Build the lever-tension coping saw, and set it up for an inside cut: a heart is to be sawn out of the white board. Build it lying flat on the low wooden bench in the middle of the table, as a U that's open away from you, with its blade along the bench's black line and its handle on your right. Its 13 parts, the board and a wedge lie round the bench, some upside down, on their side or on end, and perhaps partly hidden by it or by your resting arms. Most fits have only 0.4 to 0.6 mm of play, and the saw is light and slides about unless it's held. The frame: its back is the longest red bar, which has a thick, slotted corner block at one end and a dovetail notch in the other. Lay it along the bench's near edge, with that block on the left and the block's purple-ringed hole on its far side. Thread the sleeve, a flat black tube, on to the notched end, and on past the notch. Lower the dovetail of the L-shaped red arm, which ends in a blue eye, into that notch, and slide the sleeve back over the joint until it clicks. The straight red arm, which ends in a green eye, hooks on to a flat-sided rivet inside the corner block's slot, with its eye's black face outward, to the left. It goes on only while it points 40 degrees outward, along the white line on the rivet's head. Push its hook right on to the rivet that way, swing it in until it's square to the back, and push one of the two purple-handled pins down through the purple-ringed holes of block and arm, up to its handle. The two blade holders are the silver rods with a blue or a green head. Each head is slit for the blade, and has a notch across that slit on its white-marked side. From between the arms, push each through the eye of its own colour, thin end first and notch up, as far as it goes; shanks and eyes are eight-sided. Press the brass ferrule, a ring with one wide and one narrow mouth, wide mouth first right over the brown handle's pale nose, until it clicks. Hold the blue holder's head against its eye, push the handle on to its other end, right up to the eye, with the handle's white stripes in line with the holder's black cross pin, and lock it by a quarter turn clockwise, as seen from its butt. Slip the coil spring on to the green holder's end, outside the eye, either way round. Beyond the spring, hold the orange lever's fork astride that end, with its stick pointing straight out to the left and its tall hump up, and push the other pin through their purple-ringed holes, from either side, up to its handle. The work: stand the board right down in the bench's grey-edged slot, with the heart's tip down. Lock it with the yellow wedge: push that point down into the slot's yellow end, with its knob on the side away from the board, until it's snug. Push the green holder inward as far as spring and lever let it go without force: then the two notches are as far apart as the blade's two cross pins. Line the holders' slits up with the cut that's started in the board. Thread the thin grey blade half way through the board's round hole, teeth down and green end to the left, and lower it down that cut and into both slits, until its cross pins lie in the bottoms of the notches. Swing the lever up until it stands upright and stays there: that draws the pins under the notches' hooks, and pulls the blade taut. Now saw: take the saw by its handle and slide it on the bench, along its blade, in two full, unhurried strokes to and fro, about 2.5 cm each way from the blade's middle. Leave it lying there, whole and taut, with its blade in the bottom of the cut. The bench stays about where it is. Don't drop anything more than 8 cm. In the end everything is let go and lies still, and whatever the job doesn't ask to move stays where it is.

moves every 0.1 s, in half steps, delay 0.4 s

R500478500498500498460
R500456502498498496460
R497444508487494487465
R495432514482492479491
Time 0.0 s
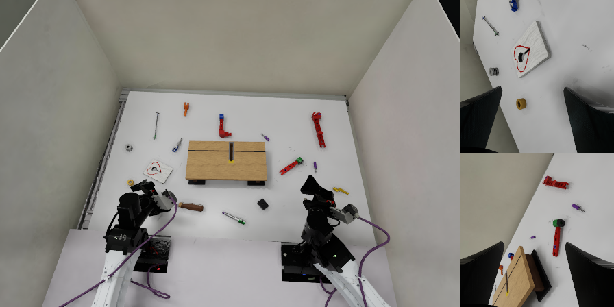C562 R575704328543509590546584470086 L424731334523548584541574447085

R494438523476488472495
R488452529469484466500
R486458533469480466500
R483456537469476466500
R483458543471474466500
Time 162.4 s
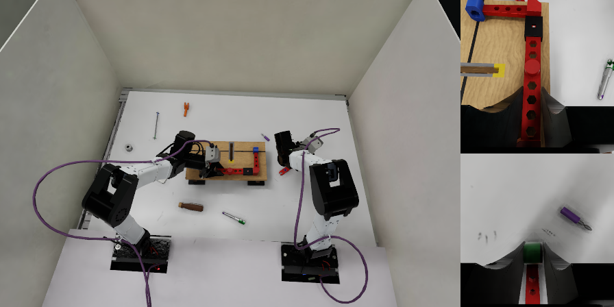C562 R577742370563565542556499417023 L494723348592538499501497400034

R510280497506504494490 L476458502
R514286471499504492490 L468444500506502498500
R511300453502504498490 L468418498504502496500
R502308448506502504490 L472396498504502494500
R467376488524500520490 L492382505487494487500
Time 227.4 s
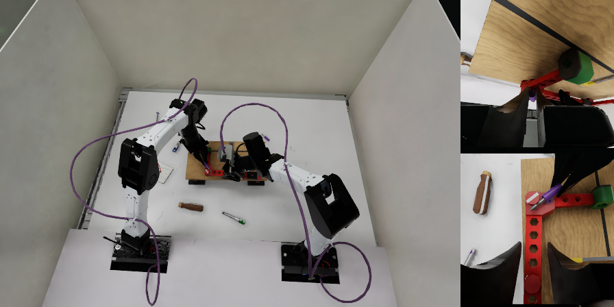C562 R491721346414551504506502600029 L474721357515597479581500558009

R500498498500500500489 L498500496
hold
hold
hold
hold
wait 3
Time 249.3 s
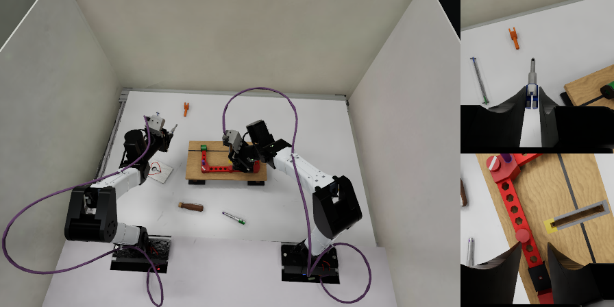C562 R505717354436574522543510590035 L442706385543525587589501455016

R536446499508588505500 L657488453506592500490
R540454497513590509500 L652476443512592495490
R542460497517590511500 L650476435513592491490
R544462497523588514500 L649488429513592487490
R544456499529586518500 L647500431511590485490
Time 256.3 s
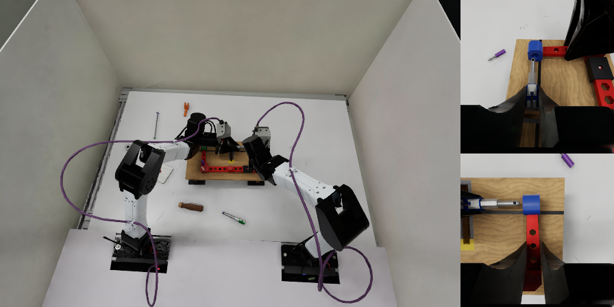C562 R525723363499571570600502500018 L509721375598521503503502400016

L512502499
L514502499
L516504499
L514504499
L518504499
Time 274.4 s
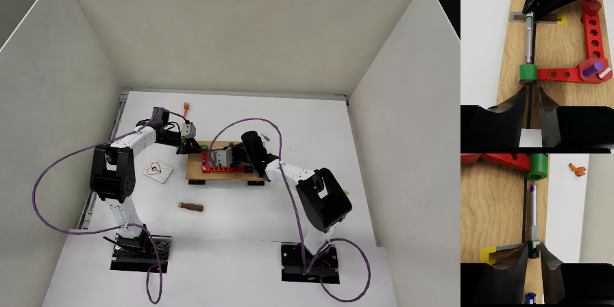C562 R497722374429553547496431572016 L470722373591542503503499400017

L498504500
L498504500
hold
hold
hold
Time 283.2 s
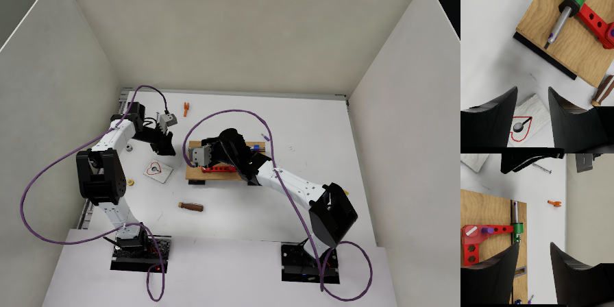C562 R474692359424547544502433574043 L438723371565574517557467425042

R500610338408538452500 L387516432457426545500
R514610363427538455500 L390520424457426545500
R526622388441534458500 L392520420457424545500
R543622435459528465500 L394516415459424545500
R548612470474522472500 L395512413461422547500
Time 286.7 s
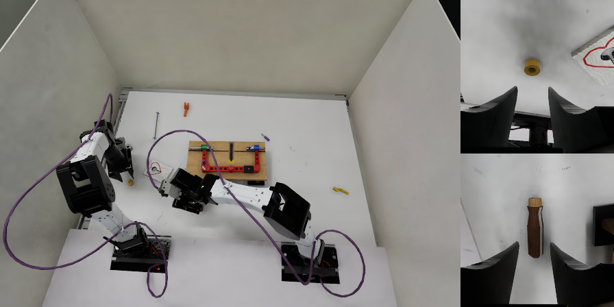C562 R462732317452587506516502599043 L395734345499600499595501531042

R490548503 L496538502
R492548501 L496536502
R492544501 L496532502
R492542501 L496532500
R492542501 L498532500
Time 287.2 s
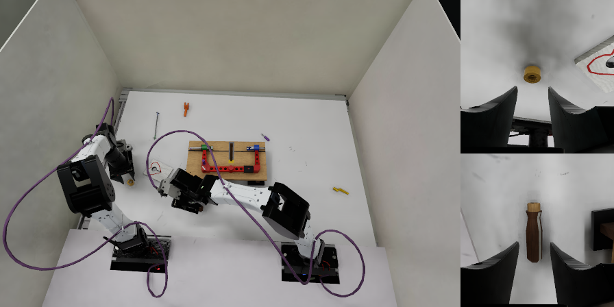C562 R460734318450586507516501599043 L395738345499600500595501531042

R492546499 L498532498
R494540498 L498528498
R496534498 L498522498
R498530498 L498518498
R498526498 L498516498
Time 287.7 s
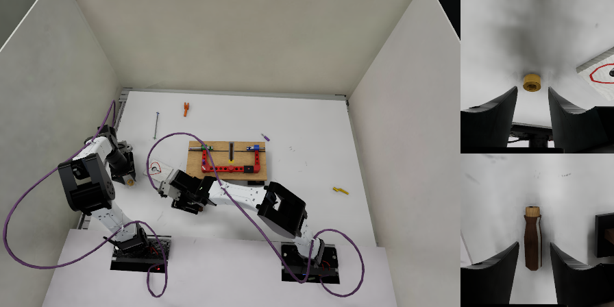C562 R459737319450586507516501599043 L395741346499600501595501531042

R498526496 L498516496
R500526496500500498471 L498516496496500498471
R500526496500500498471 L498514496496500498471
R500518496500500498479 L500508498498500498479
R500512498500500498489 L500506500498502500489
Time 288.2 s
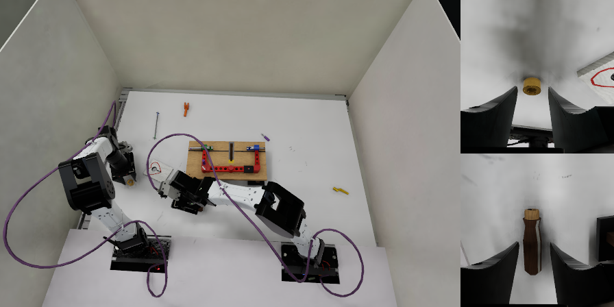C562 R458739319450586507516501599043 L395742346499600501595501531042

R500512500500502498489 L500506500498502500489
R500512500500502498489 L500506498498502500489
R500512500 L500506500
R500510500 L500506500
R500510500 L500506500
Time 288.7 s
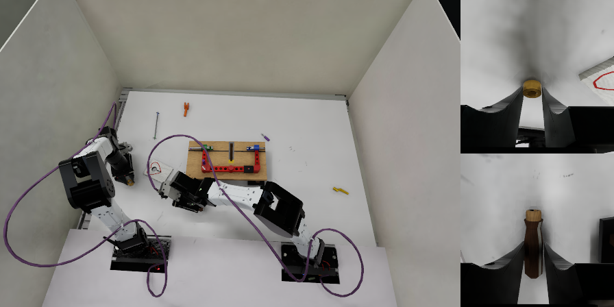C562 R459740319450586507516501599026 L395743346499600500595501531024

R500510500 L500506500
R500510502 L500506500
R500510500 L500506500
R500510502 L500506500
R500510500 L500506500
R500510500 L500506500
R500510500 L500506500
R500510500 L500506500
R500512500 L500506500
R500512502 L500506500
R500496500 L500496500
R500482500500500500490 L500486500500500500490
R500470500 L500476500
R500458500 L500466500
R507440508502498500490 L507454512506504500490
R513420517504496502490 L514442523512508499490
R533386546510490505490 L538438553530522496490
R549352573519484511490 L564434578546534493490
R571320593525480516490 L593428598561546488490
R577296597530476522490 L608428609571554485490
R584296582532472522490 L617428600573556483490
R591308566533468518490 L621426596571558481490
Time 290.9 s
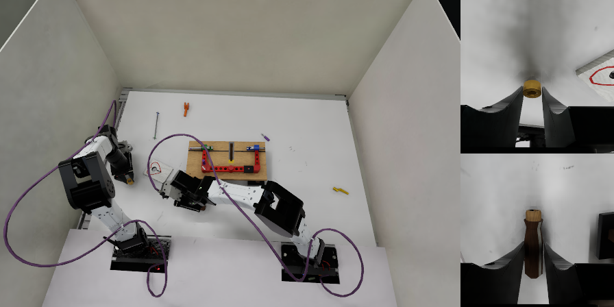C562 R463739322454589506514500599025 L397740348501600503597499526024

R608330552535464514490 L627416589573558479490
R620346546539464511490 L630408585573560479490
R633356539543462509490 L635400570575562479490
R642372528547462507490 L639392560575564479490
R631398509542464503490 L642388546575564477490
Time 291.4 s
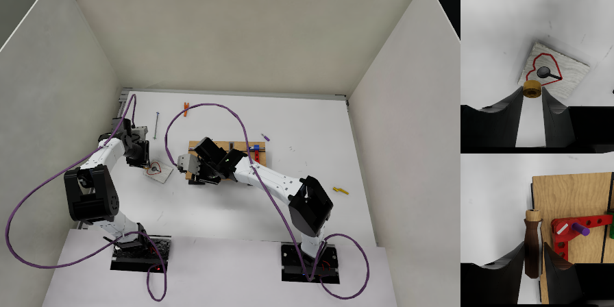C562 R478715340446583516507485599025 L415733361513594532599488495024

R612416496538466501490 L643386538577564476490
R557436480528470500490 L642386522576566474490
R514450471518474501490 L643386510576566474490
R494464468510480503490 L640382496576568474490
R492470469504486504490 L639376484578568474490
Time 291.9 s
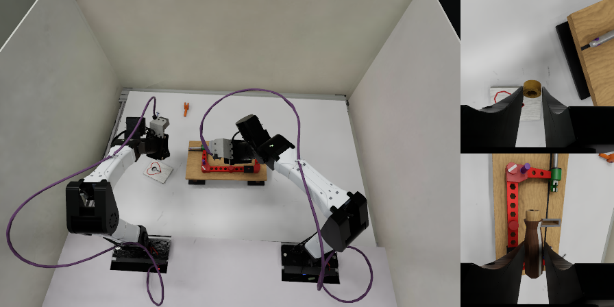C562 R506694353440574530493458591025 L439721370541574554587486453024

R494472470502490504490 L634372468578568472490
R494470470500492506490 L631370454578568470490
R496470470500492506490 L622370439578568470490
R496470472500492506490 L617370425580568470490
R498470474500492506490 L602374418576562470490
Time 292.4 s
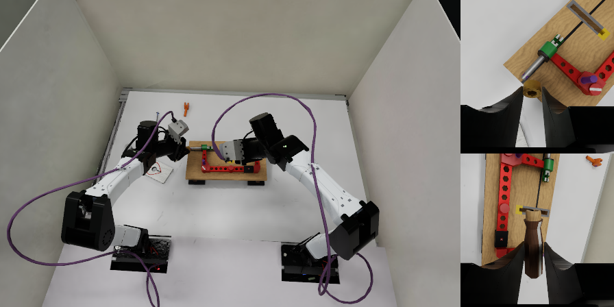C562 R509692354439573531486452587025 L462711368568549554562498422024

R499474480502494504490 L590378413572558471490
R499482488 L571390423564550473490
R498492496 L555402430556544476490
R498496502 L546420449545532481490
R498498506 L543434463535524483490
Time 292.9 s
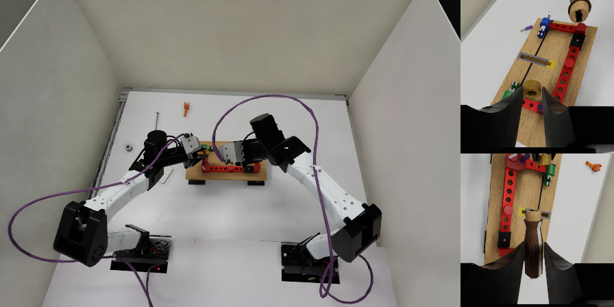C562 R509689350437572529485452586025 L481699356590523537532521408024

R498496506 L540444475527516486490
R499496508 L535454483521510488490
R498496506 L525464490515508491490
R498496506 L518466495514504493490
R498498506 L510464497512502493490
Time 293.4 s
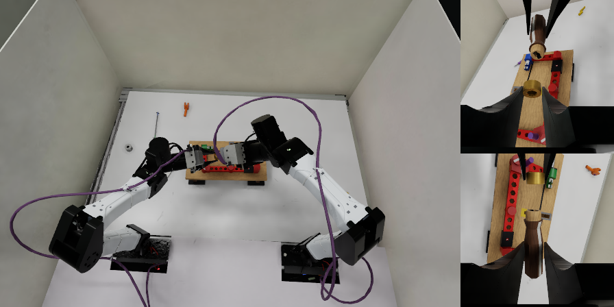C562 R509688349437572528484452586025 L489692349596510525519536409024

R498500506 L508462497514502493490
R500502506 L508462497514502493490
R500504504 L508462497514502493490
R500504504 L508464497512502493490
R500504504 L506466498510500493490
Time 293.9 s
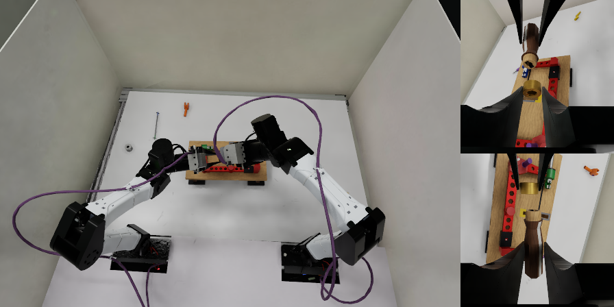C562 R508687349436571529484451586025 L492691348597509522517538409024

R500504504 L502470500508500495490
L500474500506500496490
L500482502
L500496502
L500504500
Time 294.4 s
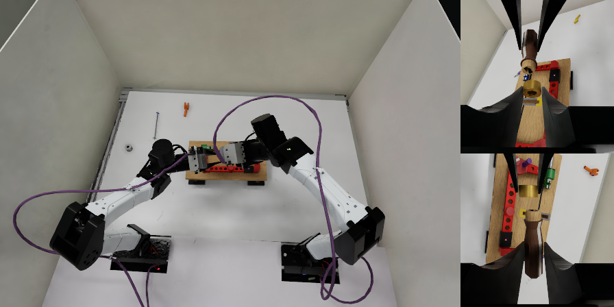C562 R508688350437572529484451586025 L493689347598506520516541410024

L500506500
L498506500
L498506500
L500506500
L500506500
L500506500
L500506500
L500506500
L504506502496498502490
L510504503494496504490
L512504503494496504490
L516504503496498504490
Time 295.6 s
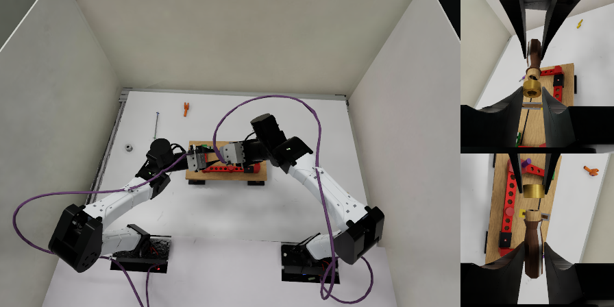C562 R508688350436572529484451586025 L493686347598504521517544412024

L514510505496498504490
L510512505496498504490
L508512503
L504510504
L504508502
L504508502
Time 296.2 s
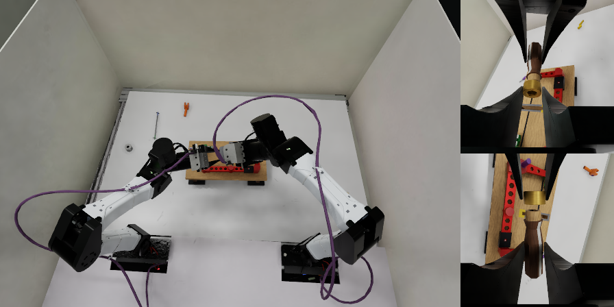C562 R508688350436572529484451586025 L495685347598505522517543412024

L504508502
L504506502
L502506500
hold
hold
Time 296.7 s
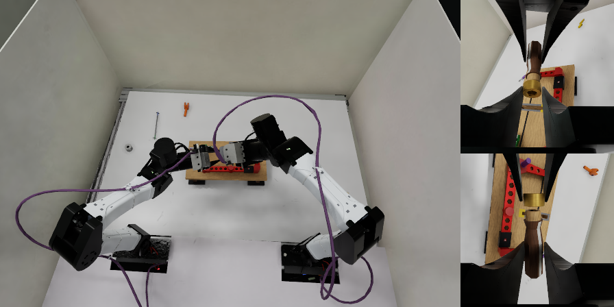C562 R508688350436572529484451586025 L495686348597506522518543411024

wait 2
L502500500
R498502498 L504502502
L506500502
L506500504
L506496506
L508494505
L510494505
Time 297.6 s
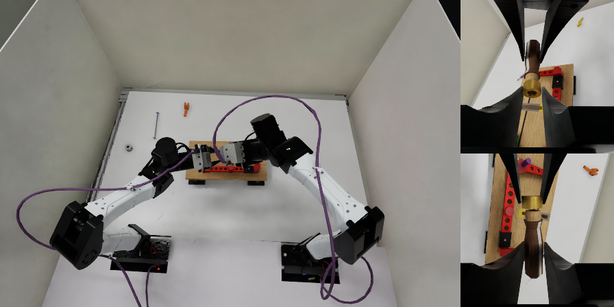C562 R508688350437572529484451586026 L496687347597507522517542411024

L512496505
R496500496 L514494503
R491498493 L516494503
R487496491496494504490 L516492499
R483496487496492506490 L514492497
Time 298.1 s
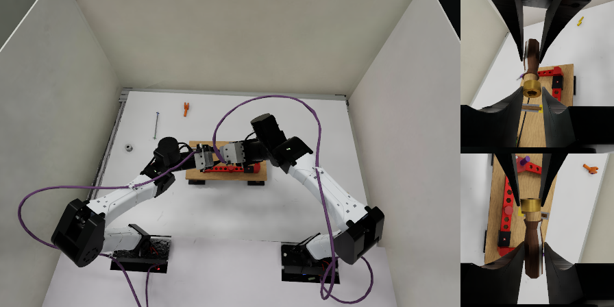C562 R509688350437572530484451585026 L497687348597508522517541411024

R477494486497490508490 L514490495504504498490
R475492484497490510490 L516488493504506498490
R475492484497490510490 L514488493504506498490
R475492484497488510490 L514488493504506498490
R473492484497488510490 L513488491504506498490
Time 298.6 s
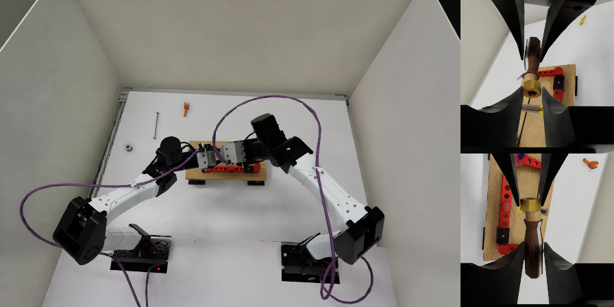C562 R510688351439573532485450585026 L498688349597508524519541411024

R473492484497488510490 L513488491504506498490
R473492484497488510490 L513488491504506498490
R475492484497488510490 L513488491504506498490
R473492484497488510490 L511488491504506496490
R473492484497488510490 L511488491504506496490
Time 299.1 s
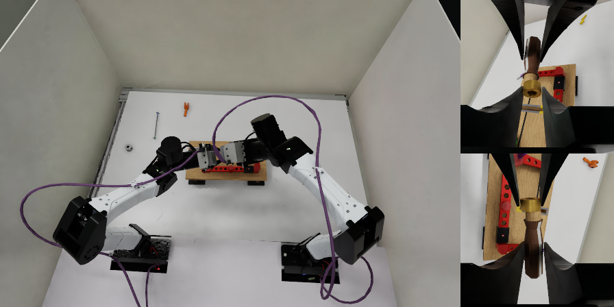C562 R510688351440573532485450585026 L499688349597509524519541411024

R473492484497488510490 L511488491504506496490
R473492484497488510490 L511488491504506496490
R475492484497488510490 L511488491504506496490
R475492484497488510490 L511488491504506496490
R473492484497488510490 L511488491504506496490
R473492484497488510490 L511488491504506496490
R473492484497488510490 L511488491504506496490
R475492484497490510490 L505490492502506498490
R477494486495490508490 L502494494
R481494487495492508490 L496498494502502498490
R485496487494492506490 L490500497500500500490
R485496487494492506490 L484498495
R483496487494492506490 L479494491500502498490
R483496487494492506490 L479494491
R485496489496494506490 L477492488502504498490
R487496491496494504490 L475490486502506496490
R489498491496496504490 L475490486504504496490
R491498493 L479494487504504498490
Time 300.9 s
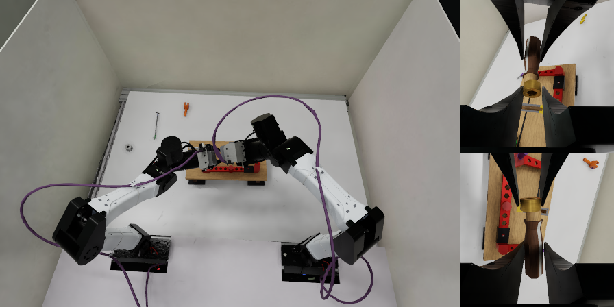C562 R510688351439573531485450585026 L498688349597509524518541411025

L481500489
R512504505500506496490 L486504497
R515504507500506494490 L490504499
R515504507500506494490 L490504499
R515504507500506494490 L488504499
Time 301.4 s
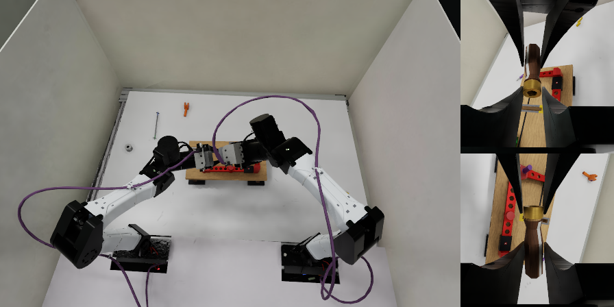C562 R506687349434570527483451585026 L497686347597508521516542410024

R515504507500506496490 L486506501
R515504507500506496490 L486504501
R513504507500506496490 L486504501
R510504505500504496490 L486506501
R508504503 L488504499
R508504503 L490504499
R506502504 L490502501
R504500504 L494500502
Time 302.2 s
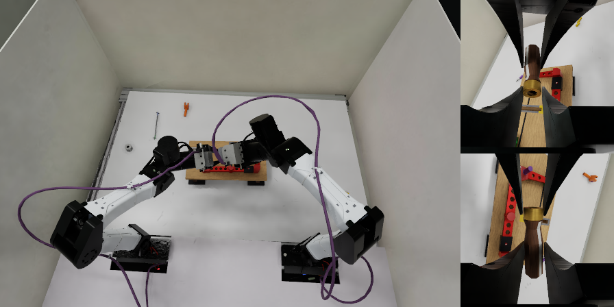C562 R506687349435571527483451586026 L497686347597508521516542411025

hold
hold
hold
hold
R496498500
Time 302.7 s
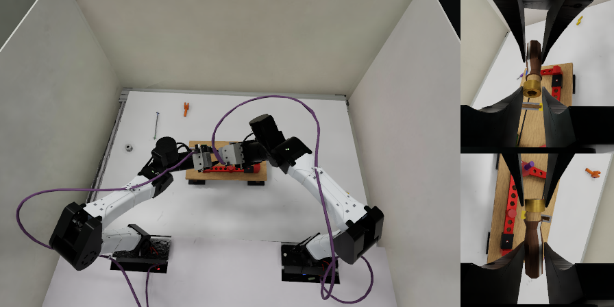C562 R507688349436572527483452586026 L496687347597508522517542411025

hold
R496498500
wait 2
L502504498
L502504496
L502504496
L502502498
L504498498
L504498500
L506498500
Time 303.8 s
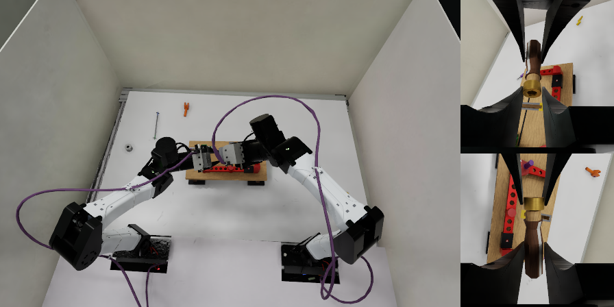C562 R507688349436572528483452586026 L496687347597508522517542411025

L506498502
L508500501
L508500503
L506500504
L506502504
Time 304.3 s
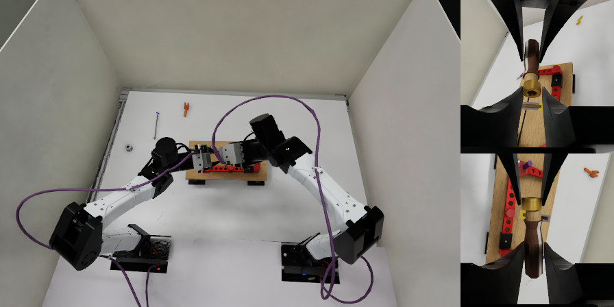C562 R507688350436572528483451586026 L496687347597508522516542411025

L506500506
L506500504
L506500504
L506500504
L504500504
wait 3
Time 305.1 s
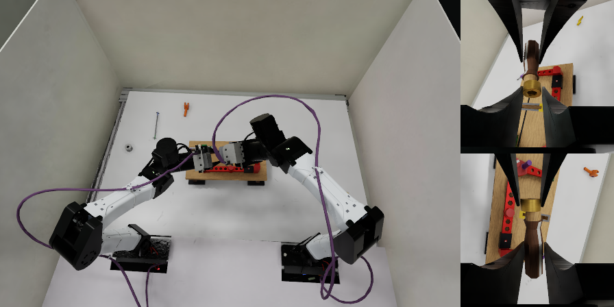C562 R508688350436572528484451586026 L496687347597508522517543411025

hold
hold
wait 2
L500496502
L500496504
L500494504
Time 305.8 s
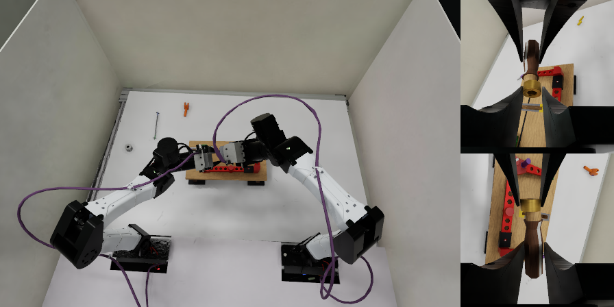C562 R508688350436572529484451586026 L497687347597508522517542411025

L500494504
R498500496 L500494502
R498500496 L500496502
R498500496 L500496502
R498500496 L500498504
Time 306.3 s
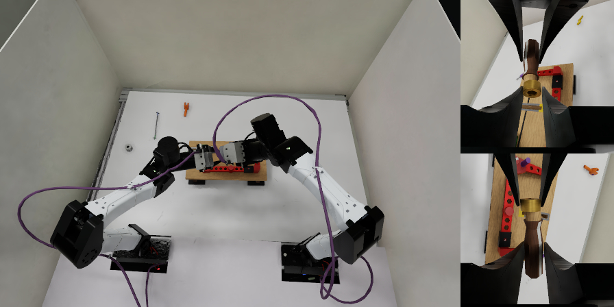C562 R508688350437572529484451586026 L497687348597509522517542411025

R498500496 L500496504
R498500496 L500496506
R498500496 L498494506
R498500496 L500492504
R496500496 L500490502
R496500496 L500492500
R496500496 L500492500
R496500496 L502492502
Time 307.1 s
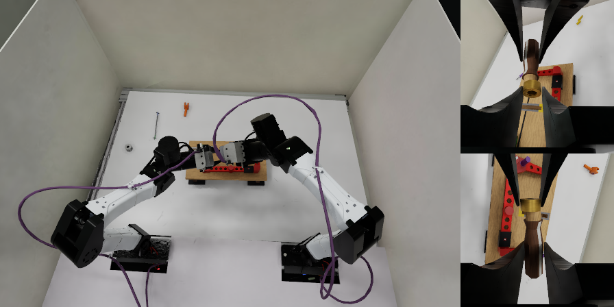C562 R508688350437572529484451586026 L497687348597509522516541410025

R496500496 L504494504
R496500496 L504494504
R496500496 L504494504
R496498496 L502492504
R496498496 L502492504
R496498496 L502492504
R496498498 L502492504
R496496498 L502492504
R496498496 L502492504
R496498496 L502492504
R496498498 L502492504
R496498498 L502492504
R496496498 L502492504
R496496498 L502492504
R496496496 L502492504
R496496498 L502492502
R496496498 L496490502
R496496498 L492490501
R496496498 L492492501
R496496498 L486492499
R496496498 L480490497
R496496498 L480490497
R496496498 L482492495
L484492497
R504498506 L488496497
R513500511504508496490 L488498503
R515500513504508494490 L490498505502494498490
R515502513504508494490 L492500505502494498490
R515502513504508494490 L492500505502494498490
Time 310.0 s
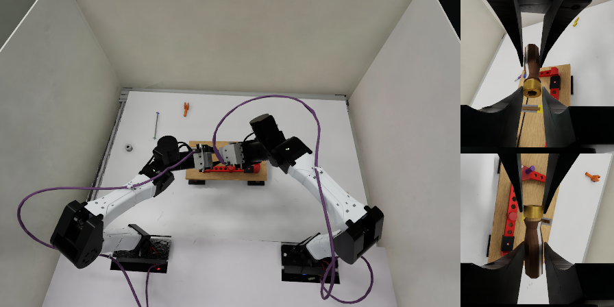C562 R506688348434571525482453586026 L497687347598508519514541410025

R515500513504508494490 L492500505502494498490
R515502513504508494490 L490500505
R515502511504508494490 L492500505
R513504509502506494490 L492502503
R513504507502506496490 L492504501
R510504505 L494502498
R506502504 L496500496
hold
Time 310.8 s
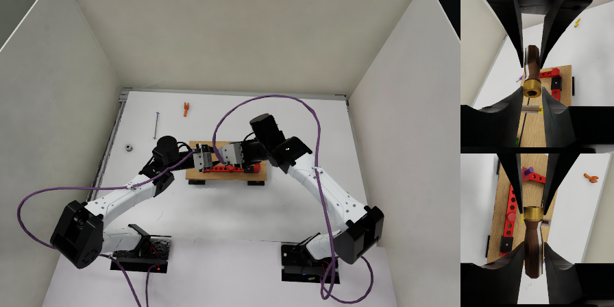C562 R506687349434571527483451586026 L497686347598507520516542411025

L500504498
L500506498
L500508498
L500508498
R498500496 L502506498
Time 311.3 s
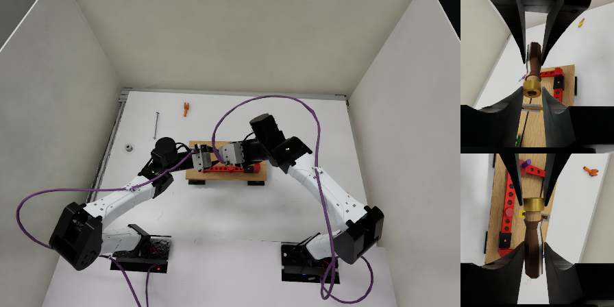C562 R508688350437572529483451586026 L496685348597506523518543411025

R498500496 L502506498
R498500496 L502506496
R498500496 L502506496
L502506498
R498500496 L500506496
L498506496
L498506496
L498506498
L498504498
L498504498
L498504500
hold
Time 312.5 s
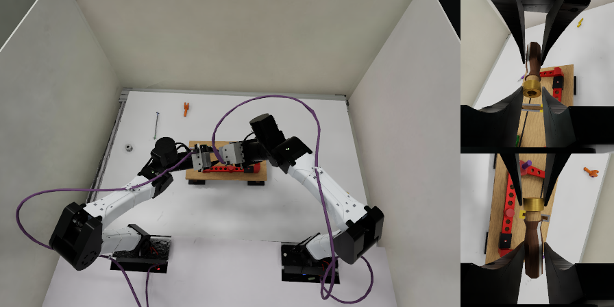C562 R507688350436572528483451586026 L496686347597507522517543411025

hold
hold
hold
hold
hold
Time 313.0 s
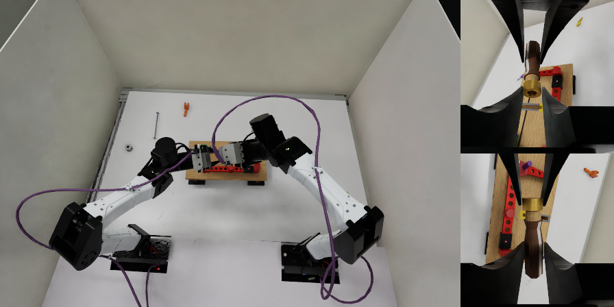C562 R507688349436572528483451586026 L496687347597507522517542411025

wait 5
L504500500
L506500502
L510500501
L512502503
L512502503
L510502505
L510500505
L510498505
L508496503
L506492504
L506490504
L504490502
L504490502
L502490502
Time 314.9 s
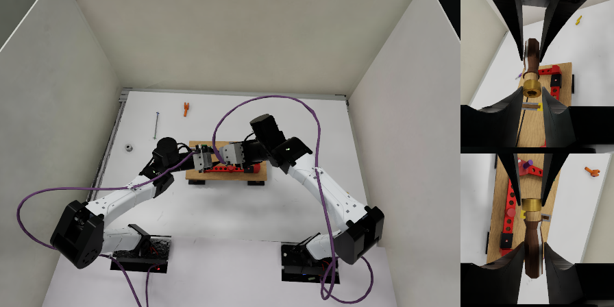C562 R508688349436572528484452586026 L496688347597508522517541410025

L502490500
L502490500
L502490500
L502490502
L502492502
L502492502
L500494500
L500494500
L500494500
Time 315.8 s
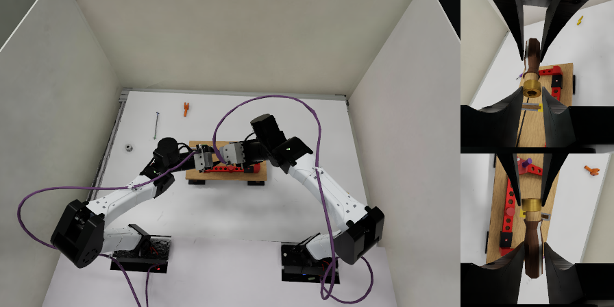C562 R508688350437572529484451586026 L497688348597508522517541411025

L500494500
L500494500
L500496500
hold
L496504500
L498504500
L498504500
L502504500
L506504502
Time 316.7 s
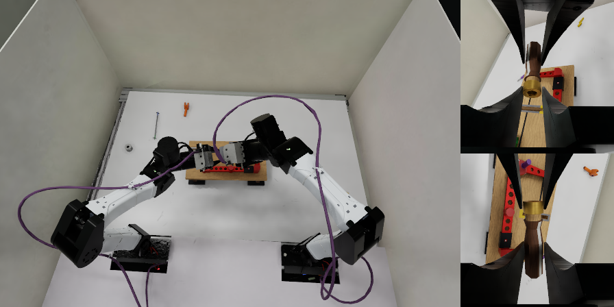C562 R508688350436571529484451586026 L497686348597507522517542411025

R498498500 L510502503
R494498498500498502490 L514502503
R492496497 L514502501
R490496497500496502490 L512500499500502500490
R490496497 L510500499
R490494497500496504490 L510500497
R490494497 L510500497
R490494497 L510500497
R488494497 L510500497
